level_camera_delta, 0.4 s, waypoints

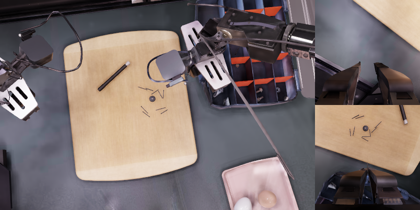R 77 806 204, -25 96 -13, -45 1 89, 0. L -290 765 142, 0 100 0, 68 0 -73, 21. Camera 888, 0 99 16, 100 0 0

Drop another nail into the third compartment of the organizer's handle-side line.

R569488541501513502499 L500500500500500500501
